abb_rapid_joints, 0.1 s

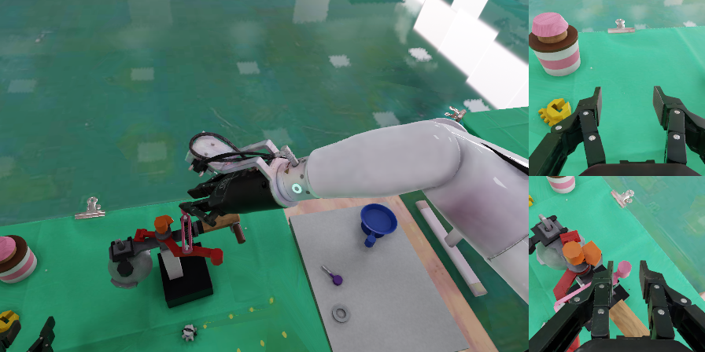R joints 89 -59 -59 65 86 52 -129, 597 -23 263, 45 60 -66, 83 -55 7, 28. L joints -11 67 14 -71 -24 15 89, 475 280 106, 91 -8 -40, -8 -100 3, 53. Camera 220 -48 763, 63 -19 -75, -20 -98 7
T_ROB_R: MoveAbsJ [88.6,-59.2,-59.5,65.0,85.7,51.7,-129.3], vmax, fine, tool0;
T_ROB_R: g_MoveTo 27.5;
T_ROB_L: MoveAbsJ [-11.0,66.9,14.2,-70.6,-23.6,14.6,89.3], vmax, fine, tool0;
T_ROB_L: g_MoveTo 53.3;

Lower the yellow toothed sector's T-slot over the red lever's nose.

T_ROB_L: MoveAbsJ [-12.0,66.7,11.6,-69.4,-24.6,11.8,89.2], vmax, fine, tool0;
T_ROB_L: g_MoveTo 54.4;
